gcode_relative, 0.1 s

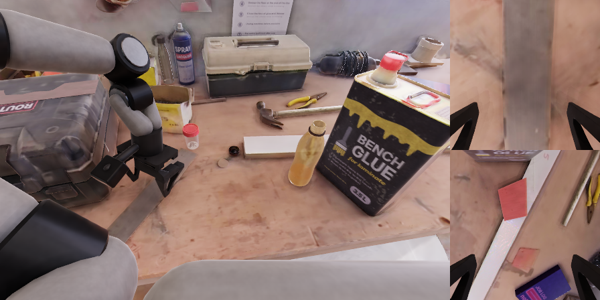R 472 -389 321, 9 20 -98, 86 49 18, 89. L 349 221 44, -23 12 -97, 46 89 0, 85. Base. Camera 64 59 439, 70 0 -71, 0 -100 0

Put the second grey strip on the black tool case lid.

T2 G91 G1 X-15.9 Y2.1 Z-3.0 A1.3 B1.0 C-0.6 S85.3
